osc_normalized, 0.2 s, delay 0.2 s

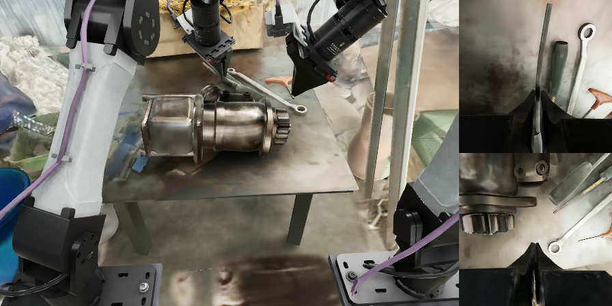R 339 -122 102, 18 63 -76, 98 -7 17, 0. L 503 25 55, 39 0 -92, 59 -77 25, 6. Camera -181 24 428, 73 -2 -69, -5 -100 -2

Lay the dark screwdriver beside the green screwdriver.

[0.000, 0.000, 0.000, 0.000, 0.000, 0.000, 1.00, -0.008, 0.001, -0.046, 0.000, 0.000, 0.000, 1.00]
